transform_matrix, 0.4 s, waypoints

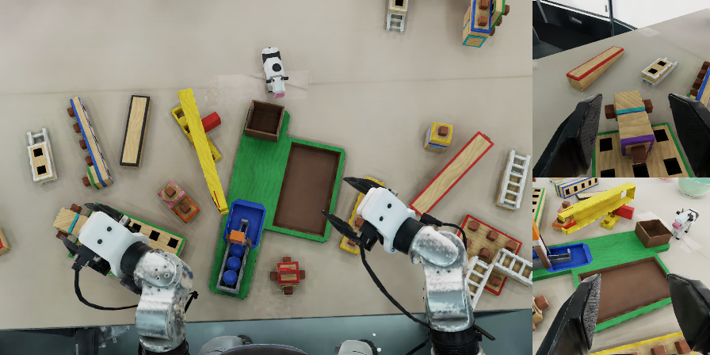R 305 -107 105, 58 73 -36, 81 -58 11, 54. L 280 273 101, 52 82 -24, 84 -54 -1, 53. Camera 78 5 928, 31 -1 -95, -2 -100 0
right matrix: 0.129 0.808 0.576 0.305 0.355 -0.580 0.734 -0.107 0.926 0.110 -0.361 0.105; gripper: 0.054
left matrix: 0.138 0.841 0.522 0.280 0.198 -0.540 0.818 0.273 0.970 -0.010 -0.241 0.101; gripper: 0.053

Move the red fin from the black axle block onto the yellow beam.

right matrix: 0.031 0.990 0.138 0.235 0.465 -0.137 0.875 -0.067 0.885 0.037 -0.464 0.103; gripper: 0.056
left matrix: 0.138 0.842 0.521 0.280 0.197 -0.539 0.819 0.273 0.971 -0.010 -0.240 0.101; gripper: 0.054
